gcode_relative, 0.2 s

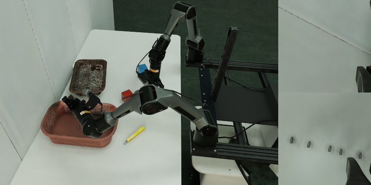R 229 -47 46, 5 2 -100, 59 -81 1, 21. L 579 225 203, 63 -78 -8, -45 -27 -85, 4. Camera 215 966 968, 6 -73 -69, -100 -9 1

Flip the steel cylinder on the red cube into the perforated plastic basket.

T1 G91 G1 X-0.9 Y2.0 Z-6.0 A-1.4 B3.1 C-2.3 S22.7
T2 G91 G1 X-0.5 Y-0.2 Z-0.2 A15.6 B-17.6 C-4.2 S0.0
